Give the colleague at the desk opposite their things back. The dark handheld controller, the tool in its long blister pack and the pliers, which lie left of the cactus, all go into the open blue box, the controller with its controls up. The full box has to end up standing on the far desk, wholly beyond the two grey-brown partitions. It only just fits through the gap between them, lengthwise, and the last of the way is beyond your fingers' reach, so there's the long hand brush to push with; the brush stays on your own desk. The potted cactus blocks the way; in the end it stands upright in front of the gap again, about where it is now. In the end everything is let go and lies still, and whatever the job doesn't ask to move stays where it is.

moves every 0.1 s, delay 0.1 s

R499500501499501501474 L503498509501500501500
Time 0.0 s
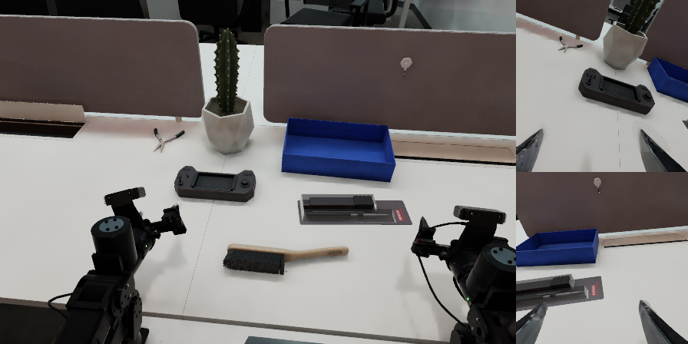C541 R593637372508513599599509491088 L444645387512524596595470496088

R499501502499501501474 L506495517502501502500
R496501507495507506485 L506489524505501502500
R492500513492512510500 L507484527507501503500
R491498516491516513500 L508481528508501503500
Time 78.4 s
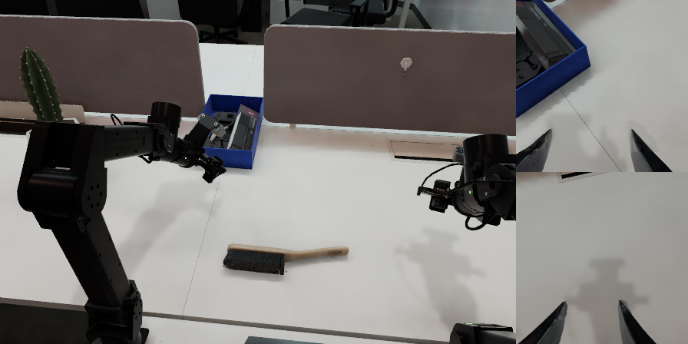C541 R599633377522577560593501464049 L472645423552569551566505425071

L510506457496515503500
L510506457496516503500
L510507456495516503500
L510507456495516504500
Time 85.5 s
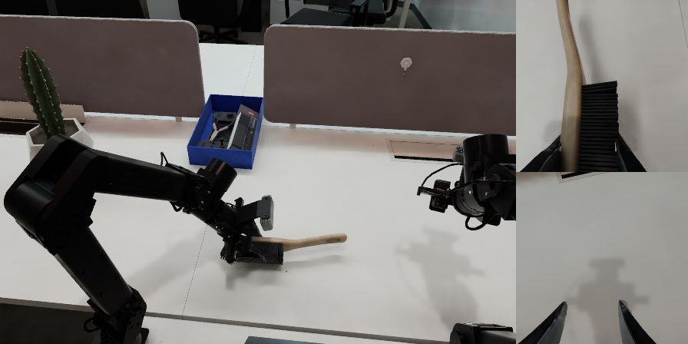C541 R599633377522577560593501464049 L500660372566575498494502400042

L479501513498477501490
L480501515500477500490
L481501515500477499490
L480501516500476499490
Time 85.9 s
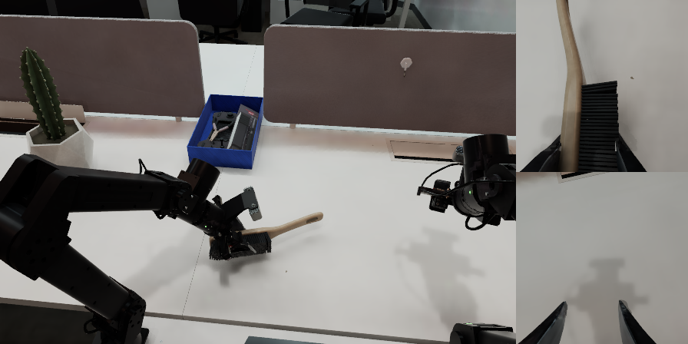C541 R599633377522577560593501464049 L492660376564576515522501402042

L480501516501476499490
L480501516501476500490
L480501516501476500490
L479501517501476500490
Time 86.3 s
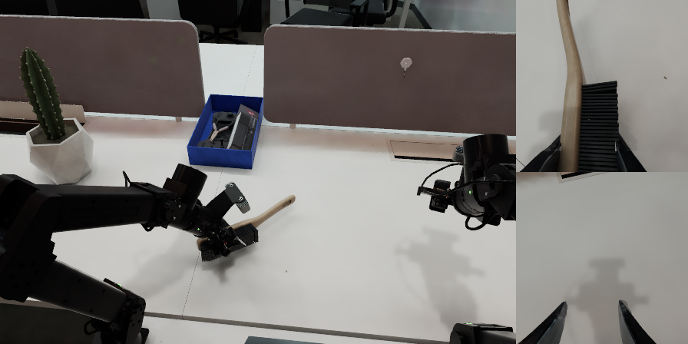C541 R599633377522577560593501464049 L484661381556576533549501413042

L478501517501476499490
L478500516501476499490
L478500516501476499490
L478500517501476500490
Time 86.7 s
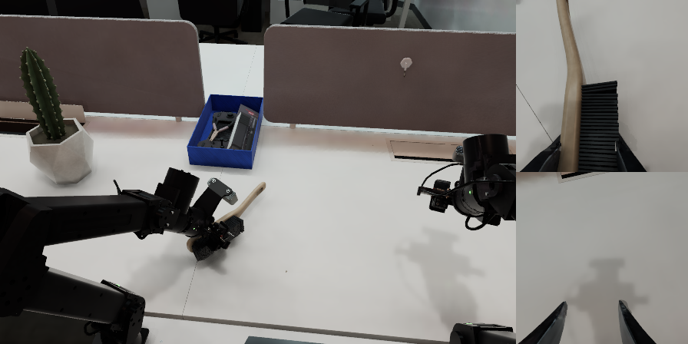C541 R599633377522577560593501464049 L477662386544576547572502430042

L478501519501476500490
L478501520502476500490
L481503528502478500490
L485504536502481500490
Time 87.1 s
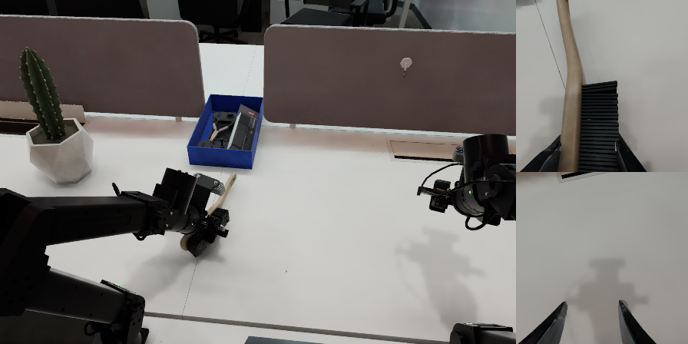C541 R599633377522577560593501464049 L469663392529577557588502453042

L493501541503489499490
L500499541503495499490
L503498533503498499490
L503497526
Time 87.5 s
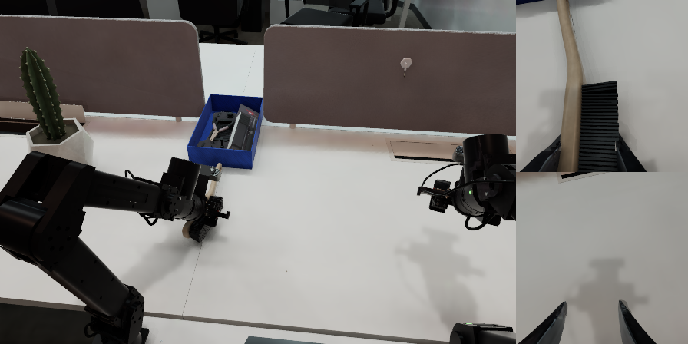C541 R599633377522577560593501464049 L467665405521577561594502466042

L502497524
L502497525
L503495534503500500490
L504493541504500500490
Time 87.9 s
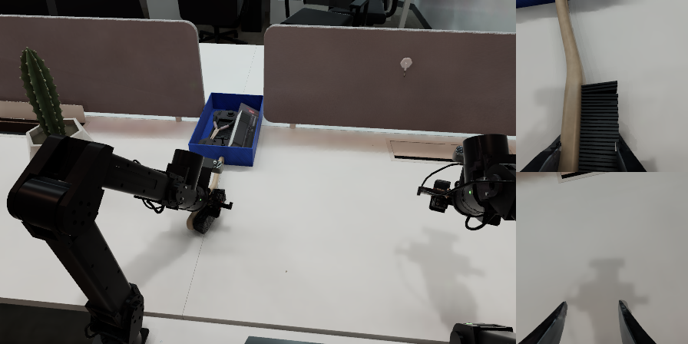C541 R599633377522577560593501464049 L468666412521578559594500466042

L504492545505500500490
L504491546505500500490
L504491547505500500490
L504490547505500500490
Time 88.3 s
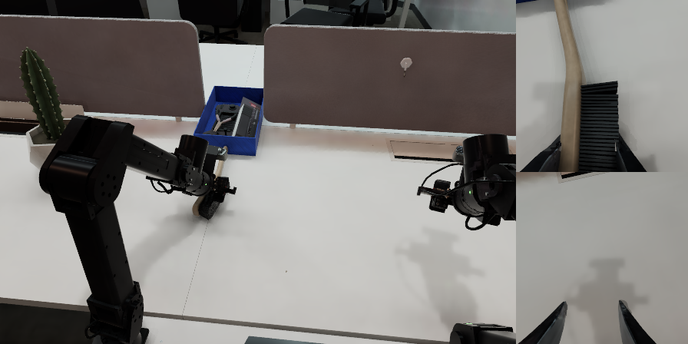C541 R599633377522577560593501464049 L470667425522579558594500465042

L503490547506500500490
L503490547506500500490
L503489547506499500490
L503489547506499500490
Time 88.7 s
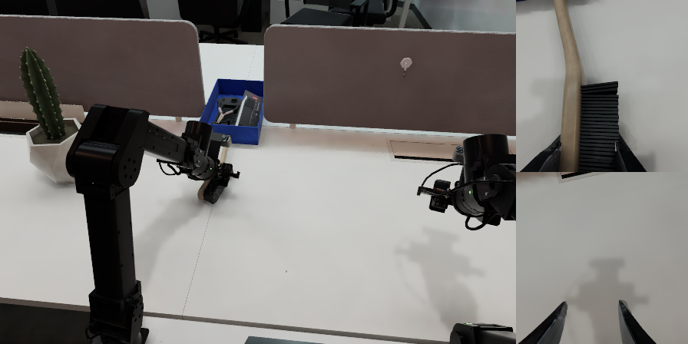C541 R599633377522577560593501464049 L471667439522579558594500465042

L503489547506499500490
L503489547506500501490
L503489547506500501490
L503489547506500500490
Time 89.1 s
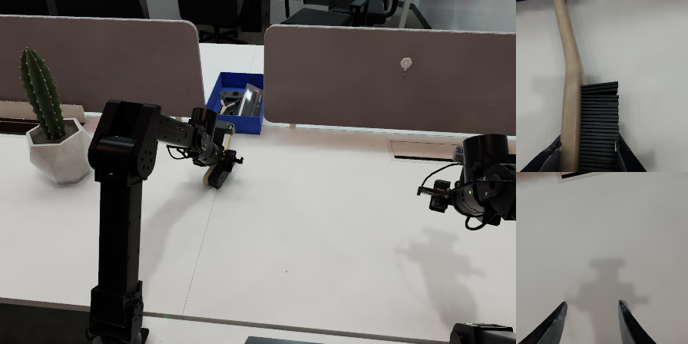C541 R599633377522577560593501464049 L473667453521579558594500465042

L502490547506499500490
L502490545505499500490
L501490532505499500490
L500490527505500500490
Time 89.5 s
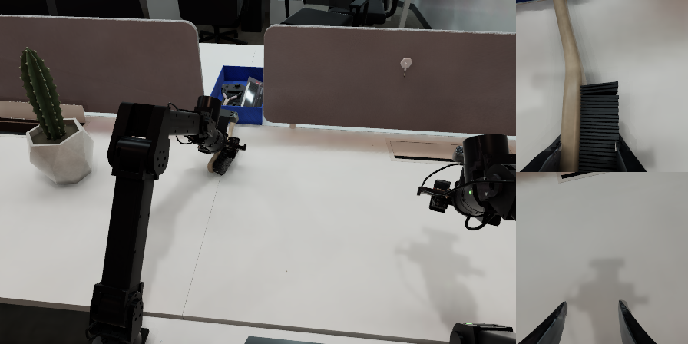C541 R599633377522577560593501464049 L475667467522578558594500465042

L500491527505500501490
L500491528505500501490
L500491525505499501490
L499491521505499500490
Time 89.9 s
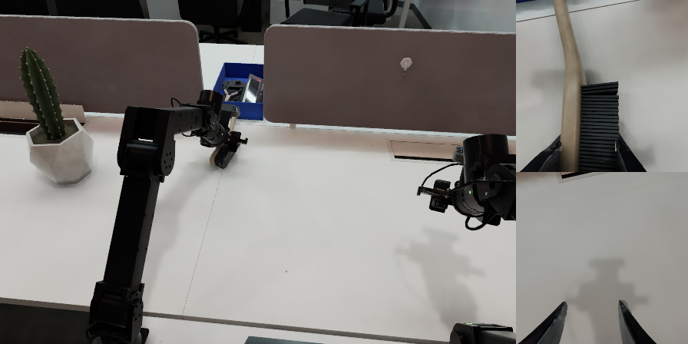C541 R599633377522577560593501464049 L475667474522579558594500465042

L499491519505499500490
L499491518505499500490
L499491517505499500490
L498491517505499500490
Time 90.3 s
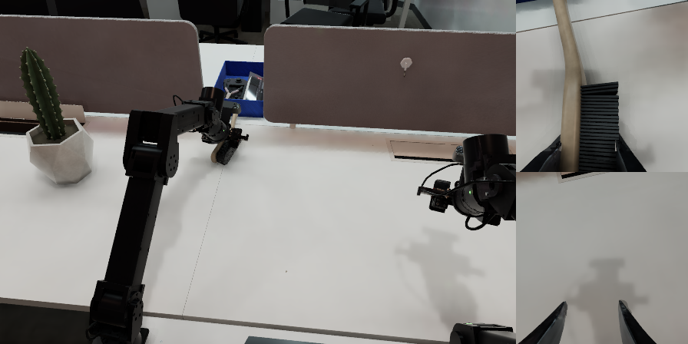C541 R599633377522577560593501464049 L476667478522579558594500465042

L498492517505499500490
L498492514505499500490
L498491511505499501490
L497491509505499501490
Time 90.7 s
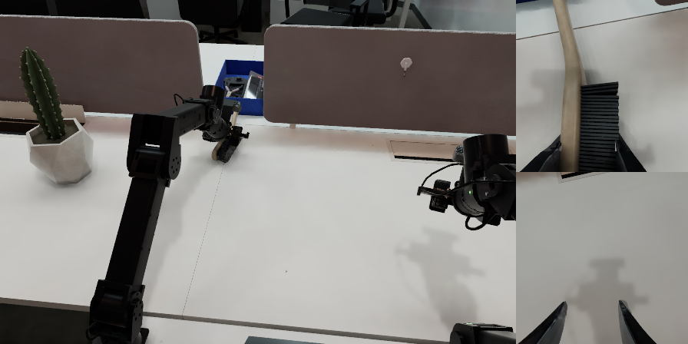C541 R599633377522577560593501464049 L476667480522579558594500465042

L498492509505499500490
L498492509505499500490
L498491509505499500490
L498492509505499500490
L498492508505499500490
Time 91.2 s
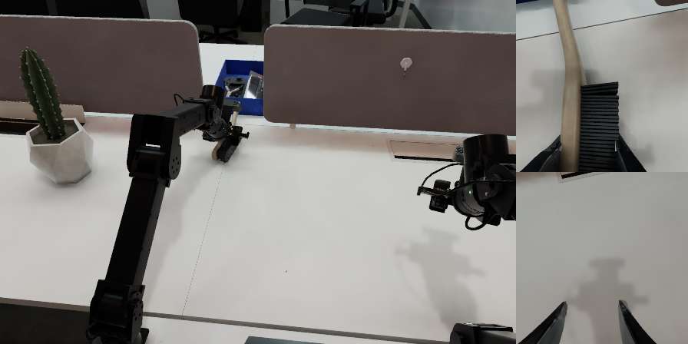C541 R599633377522577560593501464049 L476667481522578558594500465042

L498492507504499500490
L498493505503500501490
L499494504
L499495503
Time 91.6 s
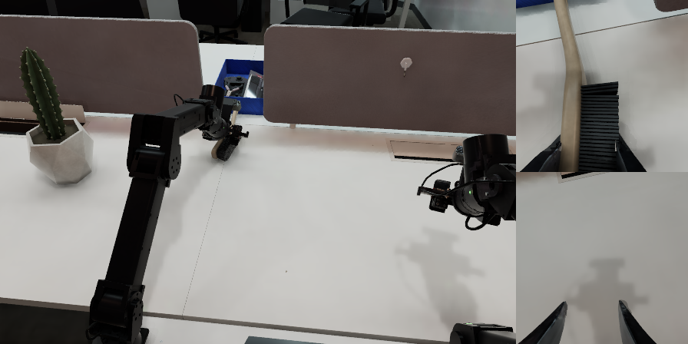C541 R599633377522577560593501464049 L476666482521577560594501465042

L500497501
hold
hold
L499499491
L498498482
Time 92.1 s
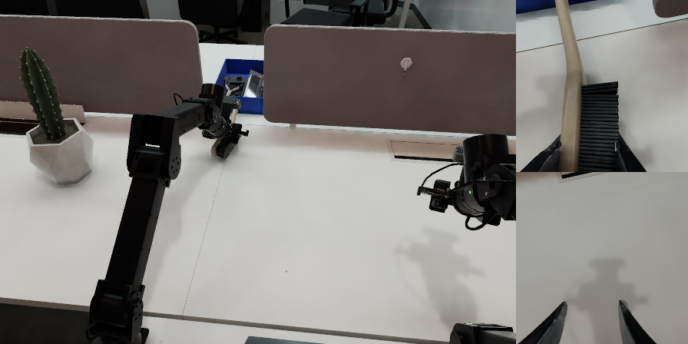C541 R599633377522577560593501464049 L476665482521576562594502466042

L498498468
L499502458496501499490
L499508452494501499490
L499509452494501499490
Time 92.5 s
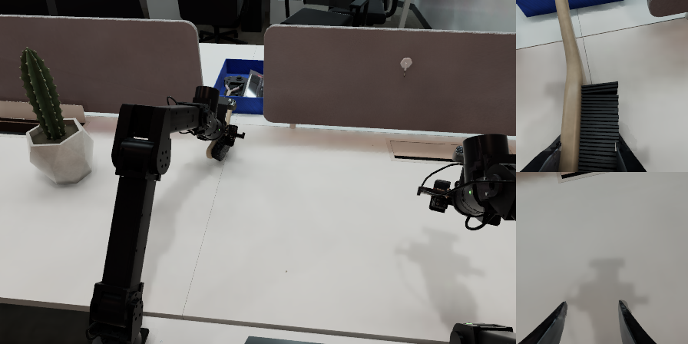C541 R599633377522577560593501464049 L472661474519573566594504467042

L499508452494502500490
L497509452494502500490
L494511452494501500490
L493512452494501499490
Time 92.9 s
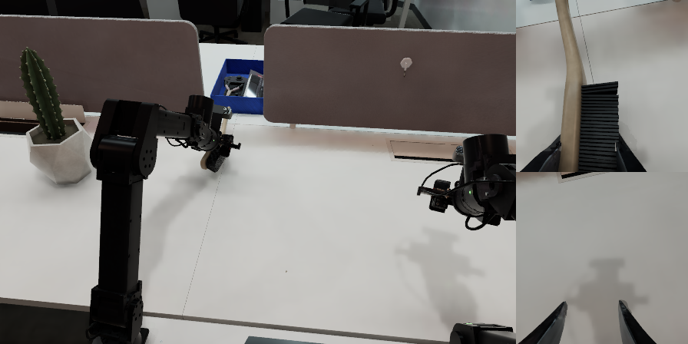C541 R599633377522577560593501464049 L470659460520572566594504467042

L491513453494502499490
L490513453493502499490
L489514453493502499490
L489515453493502500490
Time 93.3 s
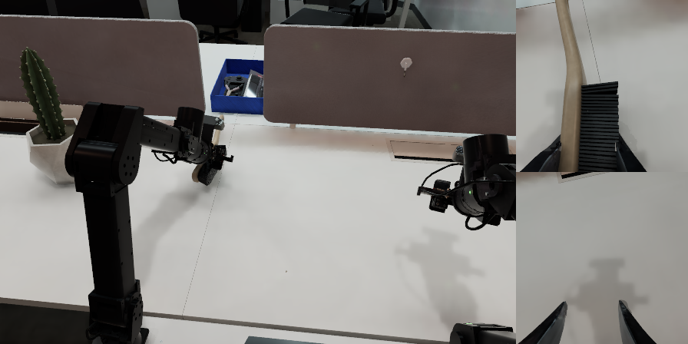C541 R599633377522577560593501464049 L466659446520572567595504468042

L489516453493502500490
L489516453493503499490
L489516453493503499490
L489516453493503499490
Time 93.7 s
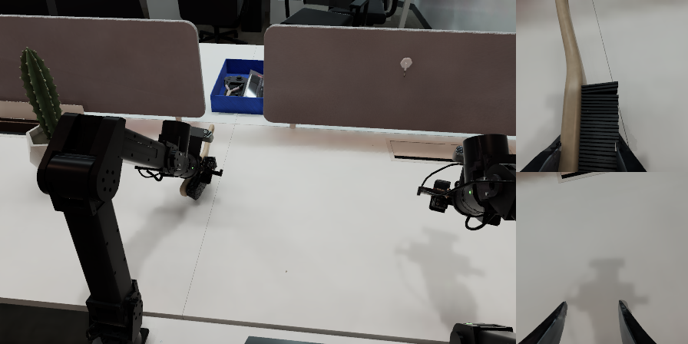C541 R599633377522577560593501464049 L459659433519572567595505468042

L489517453493503499490
L489517453492503499490
L490518452492503499490
L491518453492503499490
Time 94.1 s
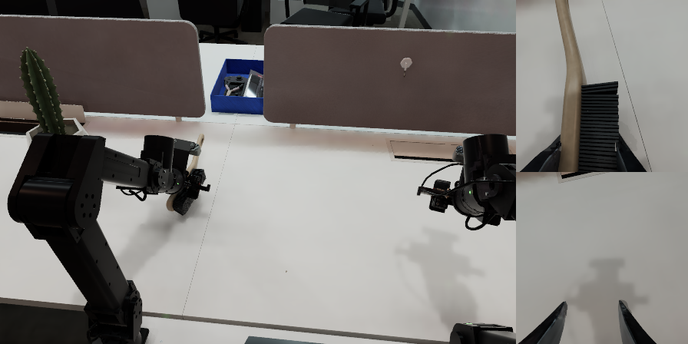C541 R599633377522577560593501464049 L453659421519571568595505469042

L496519464491503499490
L499521468491503499490
L500524468491503498490
L500525468491503498490
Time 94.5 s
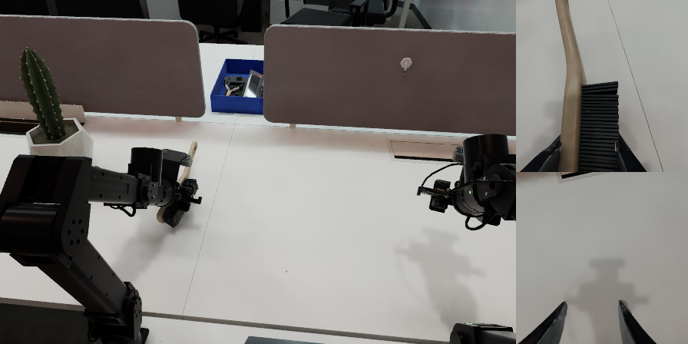C541 R599633377522577560593501464049 L449661412519571568595505468042

L502522472492503498490
L503520475492503498490
L503519477492503498490
L503519478492503498490
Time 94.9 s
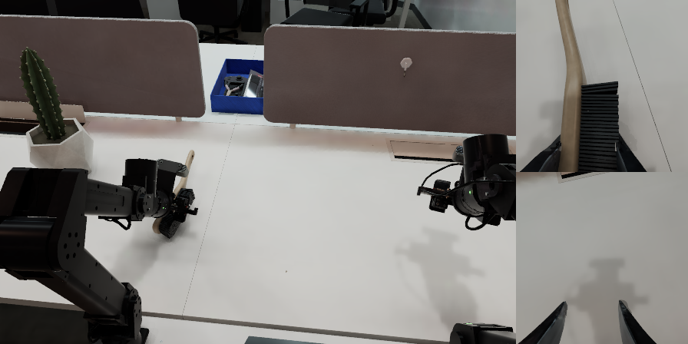C541 R599633377522577560593501464049 L448663407519571568595505468042

L504519478492503498490
L504519478492503498490
L504518478492502498490
L505517480492502498490
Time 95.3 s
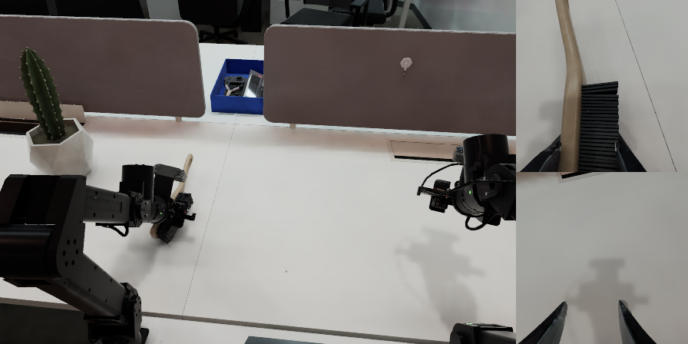C541 R599633377522577560593501464049 L447664404519571568595505468042

L505516483492502498490
L506516485492503498490
L506516485492503498490
L506516484491502498490
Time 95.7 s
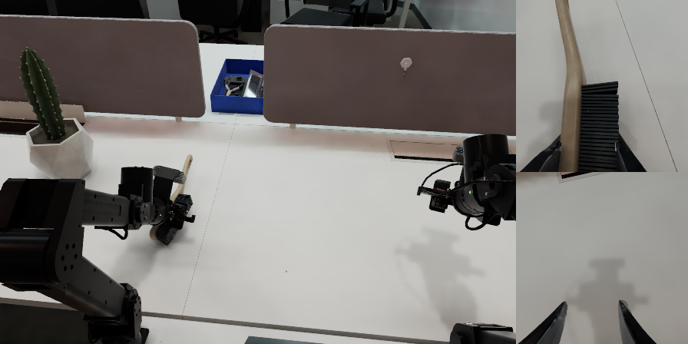C541 R599633377522577560593501464049 L447664404519571568595506468042

L506517484491502498490
L504513487493502498490
L503508492496501499490
L503506494497501499490
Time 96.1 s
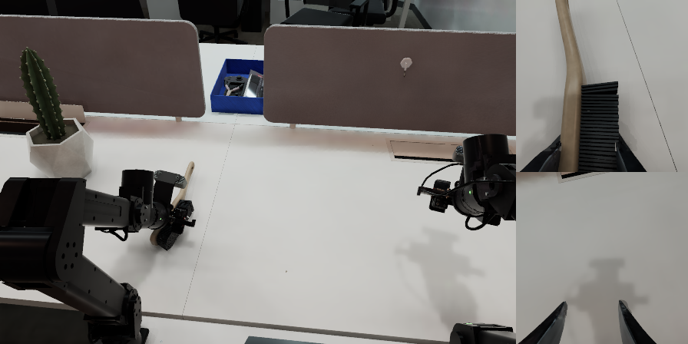C541 R599633377522577560593501464049 L448667401520574565594503467042

L501505496
L500504496
L500503496
L501503496
L501503497
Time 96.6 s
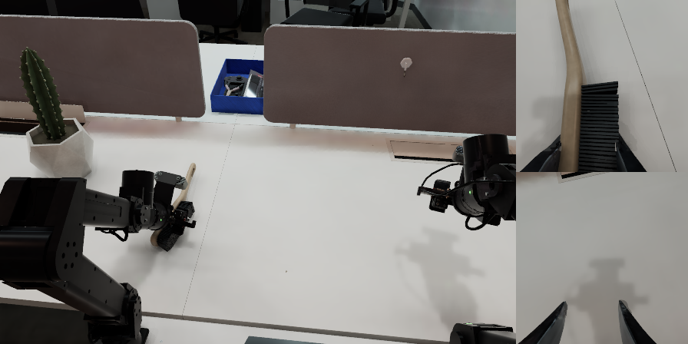C541 R599633377522577560593501464049 L448668401521574564594503466042

L500503497
L500503497498500500540
L500502498498500500540
L499497499499500500540
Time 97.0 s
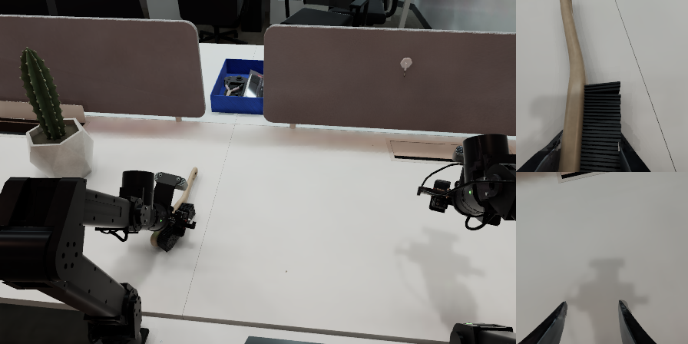C541 R599633377522577560593501464049 L448669399521576562594502466057

L499489505503500500520
L495463509505499501506
L491441511506498501500
L482443512509495501500
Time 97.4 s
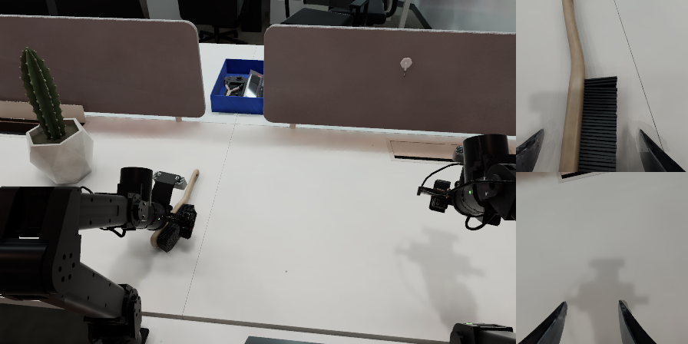C541 R599633377522577560593501464049 L448663398522576561594501466087

L476461510509492502500
L470473512512490503500
L466472517516488503500
L462473519518487504500
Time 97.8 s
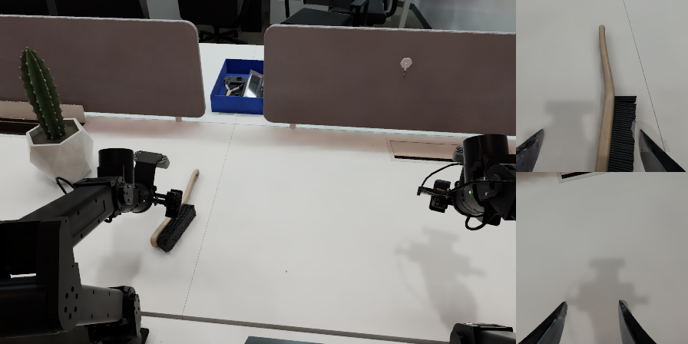C541 R599633377522577560593501464049 L439651401514571569597503477087

L462474519518487504500
L462473519519486504500
L461472519519486504500
L460472519519486504500
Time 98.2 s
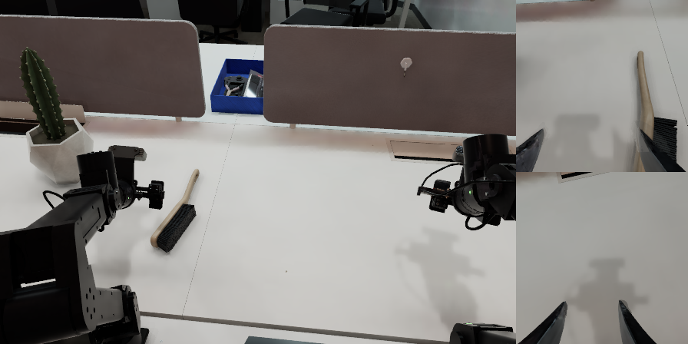C541 R599633377522577560593501464049 L426646405501558581599508493087

L460472519519485504500
L460472518519485504500
L459470517520485505500
L459469516520485505500
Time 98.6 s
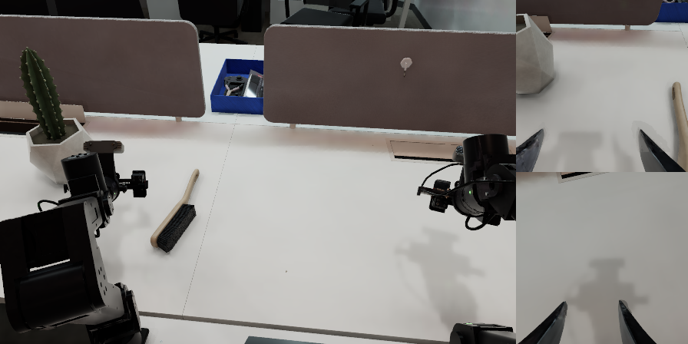C541 R599633377522577560593501464049 L413641410485544589599510512087

L459469516520485505500
L459468515520485505500
L459468514520485505500
L459467514519485505500
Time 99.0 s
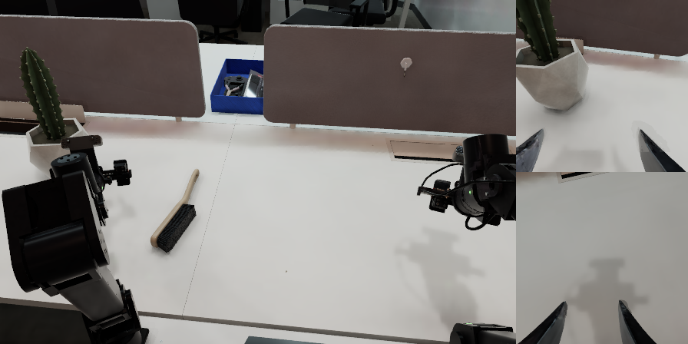C541 R599633377522577560593501464049 L400637415469528591595509530087

L458465515519485505500
L459467517518486505500
L463470518517488504500
L475474512513491504500
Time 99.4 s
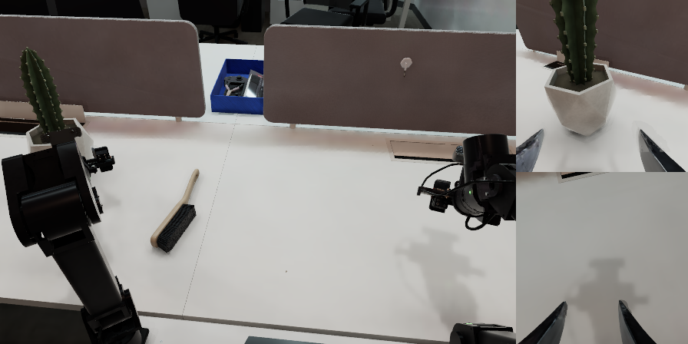C541 R599633377522577560593501464049 L386632421454513588589505546087

L481478512510494504500
L484481515507496503500
L485483516506497503500
L486484512505497503500
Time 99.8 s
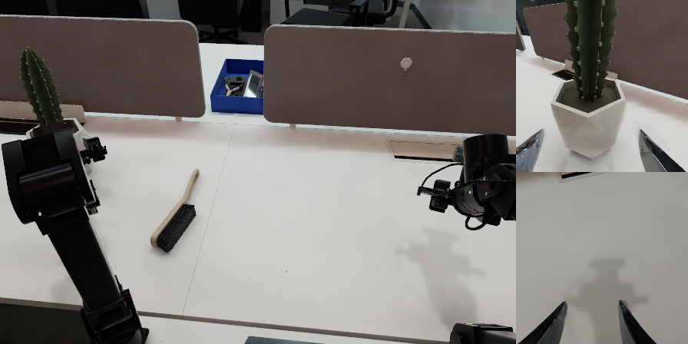C541 R599633377522577560593501464049 L380629427450507586587503550087

L488486509505497503500
L489485508505498503500
L490485507505498503500
L491484507505498503500
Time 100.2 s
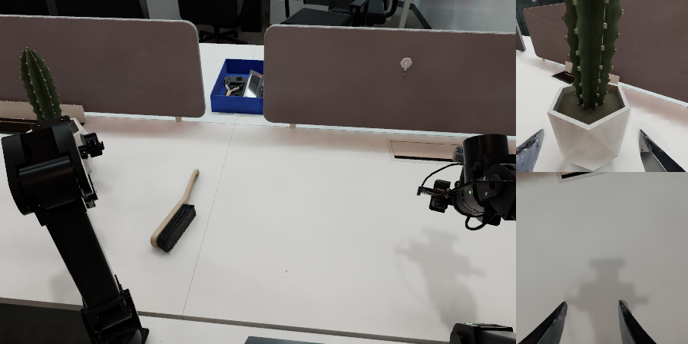C541 R599633377522577560593501464049 L377629431449507586586503551087

L492485507505498503500
L492485506505498503500
L493486504505498503500
L494485502505498503500
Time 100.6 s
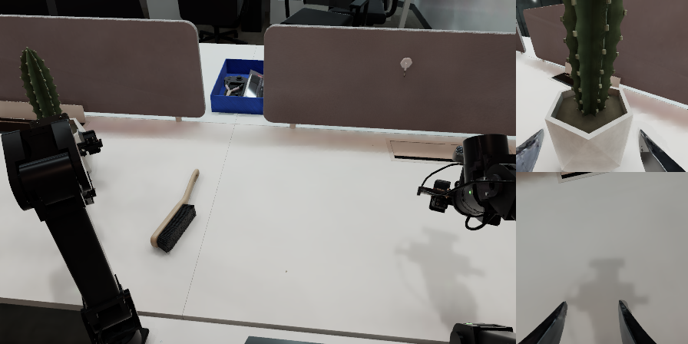C541 R599633377522577560593501464049 L376629433449507586586503551087

L495485501505498503500
L496484500505498503500
L496484500505498503500
L496484500505498503500
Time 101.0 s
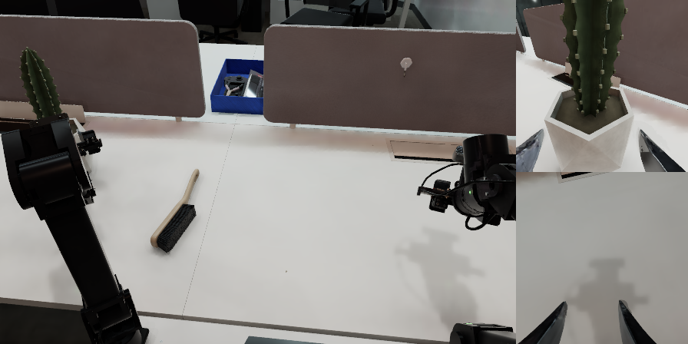C541 R599633377522577560593501464049 L375629433449506586586503551087

L497487500504498502500
L498492500
L499496500
L500497500
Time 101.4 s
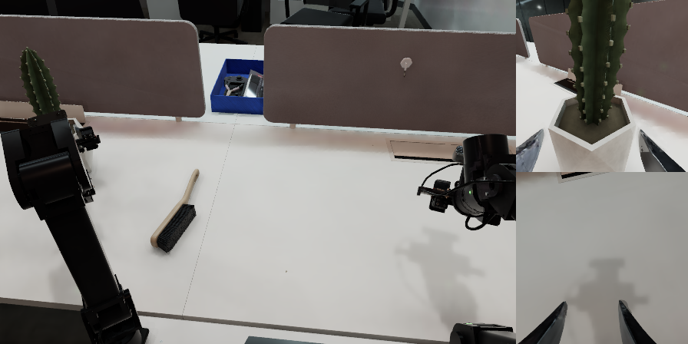C541 R599633377522577560593501464049 L374626433447502585585503553087

L500498500
hold
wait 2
L497499505
L493498509
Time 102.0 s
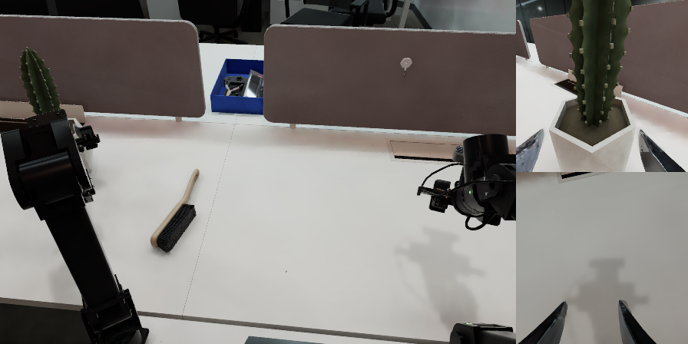C541 R599633377522577560593501464049 L374625434447501585585502553087

L485501519
L481506524
L486507518
L490507516
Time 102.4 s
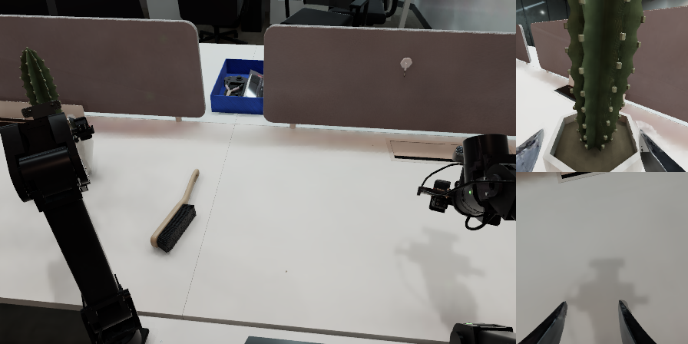C541 R599633377522577560593501464049 L369623440446500584584502554087

L490506517
L490507517
L492508514
L494507511
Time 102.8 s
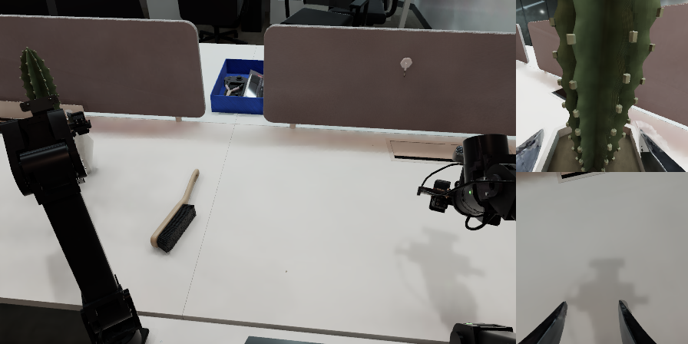C541 R599633377522577560593501464049 L365623446446500584584502554087

L495507509
L495506508
L495507507
L496506507
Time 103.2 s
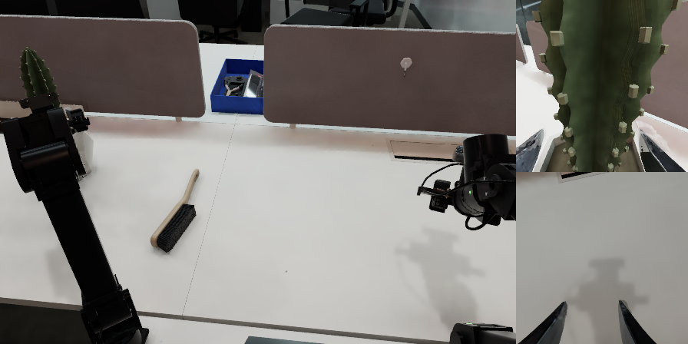C541 R599633377522577560593501464049 L363624450446500584584502554087

L496506507
L497506505
L499507503
L500507501
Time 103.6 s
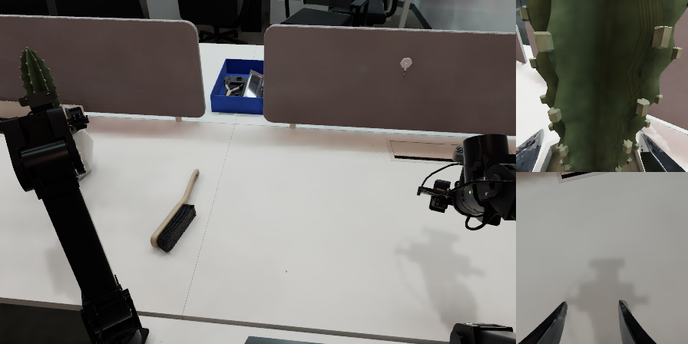C541 R599633377522577560593501464049 L362624452446500584584502554087

L500506501
L500506501
L500506501
L500505500
L499502500
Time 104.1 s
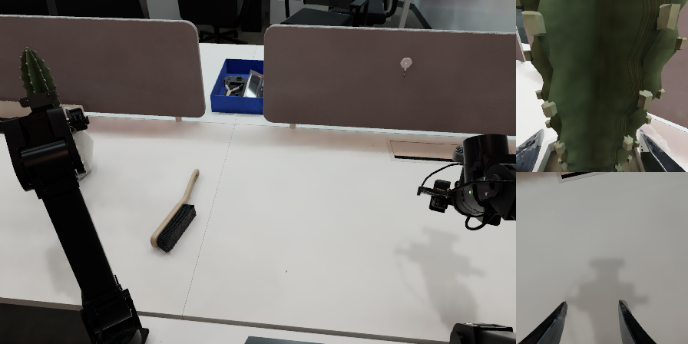C541 R599633377522577560593501464049 L362625452447501585585502553087

hold
hold
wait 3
L500500500500499500460
L500500500500499500460
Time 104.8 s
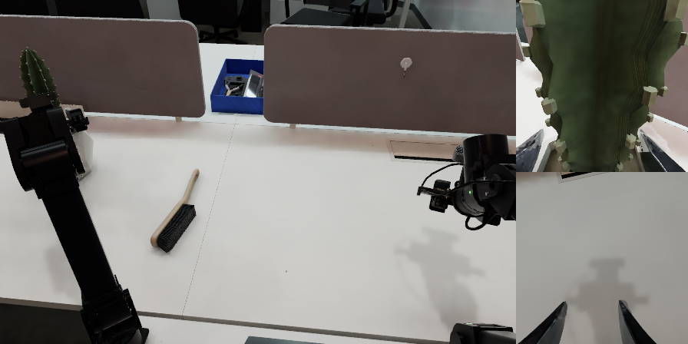C541 R599633377522577560593501464049 L362625452447502585585502553081

L500500500500499500460
L497501498500498500460
L497500498500498500460
L497500498500498500460
